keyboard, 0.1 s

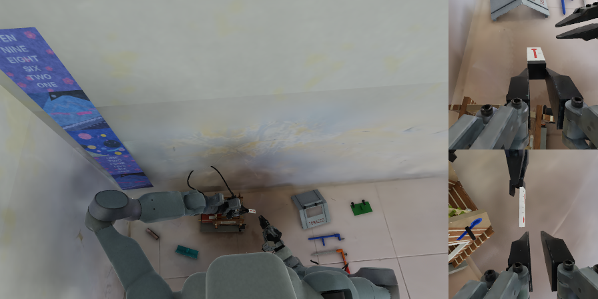R 161 1349 266, -49 -1 87, 55 -78 30, 12. L 89 1328 295, 74 67 4, 14 -9 -99, 15. Camera 1572, -1 91 41, 100 1 0

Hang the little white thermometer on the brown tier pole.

R> a4 f1 w2 k3 q2 l1 L> a4 f2 s1 i2 e4 j1 x15
